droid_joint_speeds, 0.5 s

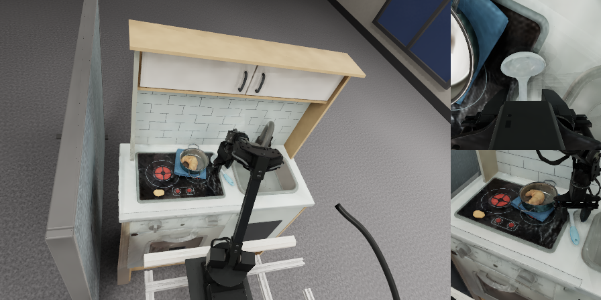R joints -13 28 11 6 48 -42, 351 -78 19, 2 -1 -100, 43 -90 2, 35. Camera -207 242 763, 61 -33 -72, -20 -94 27

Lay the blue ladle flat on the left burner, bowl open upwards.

[0.00, 0.00, 0.00, 0.00, -0.01, 0.00, 0.48]
